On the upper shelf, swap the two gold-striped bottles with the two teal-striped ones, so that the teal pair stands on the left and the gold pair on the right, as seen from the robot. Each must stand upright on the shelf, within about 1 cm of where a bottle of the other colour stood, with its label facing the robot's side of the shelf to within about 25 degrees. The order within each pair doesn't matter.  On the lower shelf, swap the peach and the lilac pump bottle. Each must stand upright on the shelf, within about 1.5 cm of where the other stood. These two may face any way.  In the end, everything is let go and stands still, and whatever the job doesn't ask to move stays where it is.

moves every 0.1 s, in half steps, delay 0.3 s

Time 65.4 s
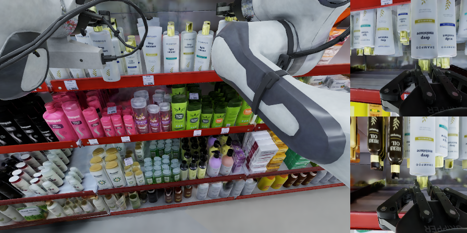C542 R537535403490531594401501489021e557561236 L445537385506533594400501506021e409560222

R499506468502490502490
R495506467502490502490
R493508469502490502490
R493508469502490502490
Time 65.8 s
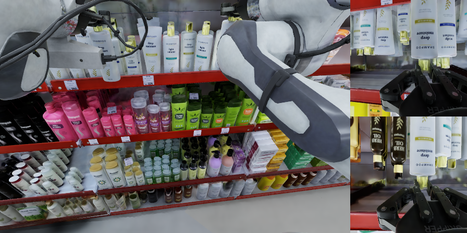C542 R539535403489531594401501488021e559561236 L445537385506533594400501506021e409560222

R493508469502490502490
R495506471502492500490
R498504478
R499502486
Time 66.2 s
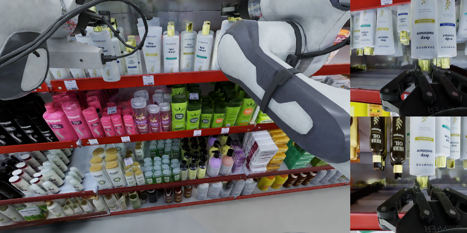C542 R539535402487531594401500487021e560561235 L445537385506533594400501506021e409560222

hold
R500500504
R499500508
R499498510
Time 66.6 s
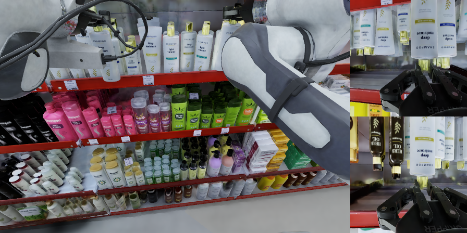C542 R538536398484530594401500484021e562563232 L445537385506533594400501506021e409560222

R499498510
R499498510
R499498510
R499498510
R499498508
R499496508
R499494506
R500494504
R500494502
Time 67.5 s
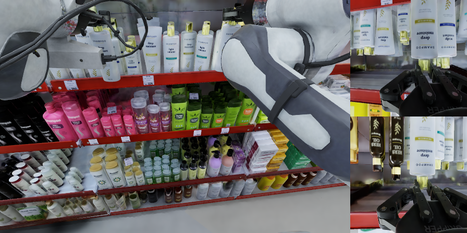C542 R538537398484530594401500484021e562563232 L445537385506533594400501506021e409560222

R500494500
hold
hold
hold
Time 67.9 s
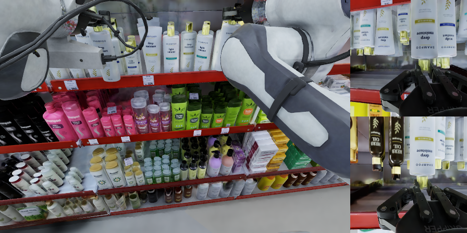C542 R538536399484530594401500484021e561563233 L445537385506533594400501506021e409560222

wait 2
R499504506
R499506512
R500504526
R499502538
R498498548
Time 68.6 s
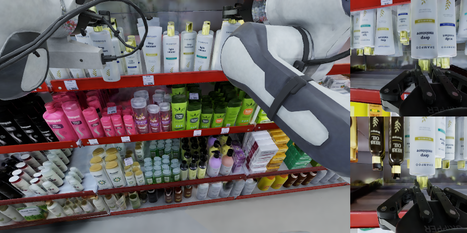C542 R538536399484530594401500484021e561562233 L445537385506533594400501506021e409560222

R499496554
R499496558
R499494558
R502492546
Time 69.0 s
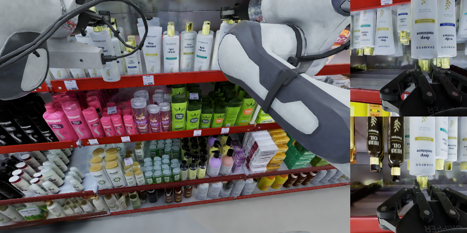C542 R538537404485531594401500484021e561561237 L445537385506533594400501506021e409560222

R503492536
R504490522
R503492510
R504492502
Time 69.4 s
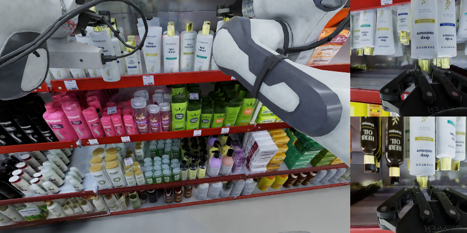C542 R537537411485531594401500484021e560558243 L445537385506533594400501506021e409560222

R502492498
R502494498
R502494498
R502506498
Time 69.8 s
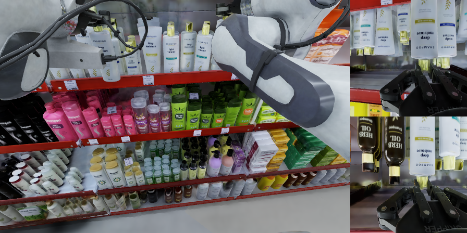C542 R537537413485531594401500484021e559557246 L445537385506533594400501506021e409560222

R500520498
R498536498
R498548500
R498552498
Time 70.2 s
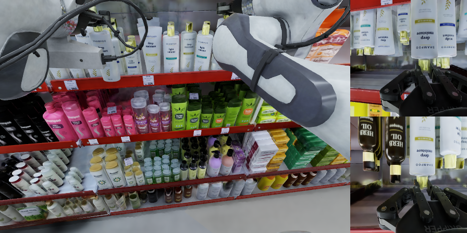C542 R538536414485530594401500484021e560557246 L445537385506533594400501506021e409560222

R498548496
R499540494
R497530494
R497526492
